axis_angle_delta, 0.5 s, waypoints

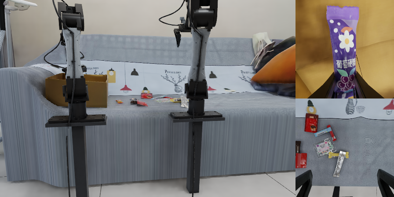R 272 -275 306, 46 -1 -89, 1 -100 2, 98. L 370 302 97, 13 -5 -99, -26 -97 1, 24. Camera -790 80 226, 97 -14 -18, -14 -99 0

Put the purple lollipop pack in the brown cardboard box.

left position: 1.8 0.8 -2.4; rotation: -0.14 -0.86 -0.49 3.0; gripper: 1.9
